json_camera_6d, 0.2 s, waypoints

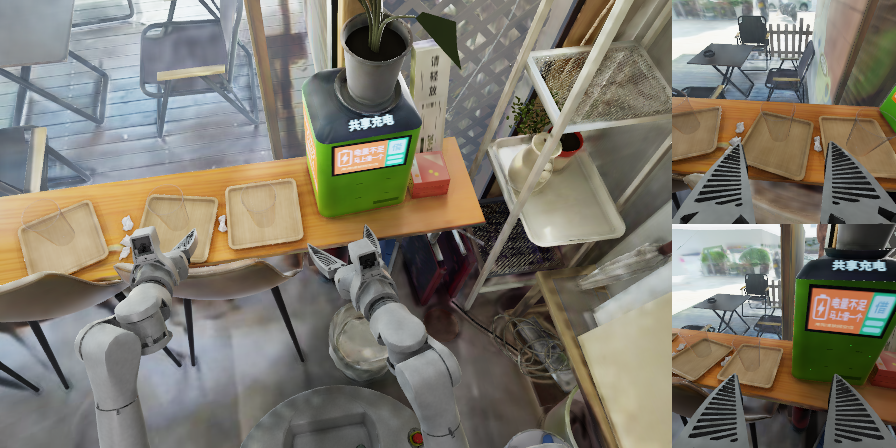R 6 34 1067, -32 -48 82, 94 -30 18, 119. L -373 36 1100, -19 -36 91, 97 -23 11, 107. Camera 1182, 0 -48 -88
{"right": {"position": [0.006, 0.034, 1.067], "rotation": [-0.159, -0.824, -0.544, 0.936, -0.302, 0.183], "gripper": 0.119}, "left": {"position": [-0.373, 0.036, 1.100], "rotation": [-0.169, -0.904, -0.393, 0.967, -0.228, 0.110], "gripper": 0.107}}

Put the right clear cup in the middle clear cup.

{"right": {"position": [-0.074, -0.005, 1.110], "rotation": [-0.191, -0.820, -0.539, 0.917, -0.345, 0.199], "gripper": 0.107}, "left": {"position": [-0.406, -0.023, 1.141], "rotation": [-0.192, -0.911, -0.365, 0.956, -0.257, 0.140], "gripper": 0.107}}
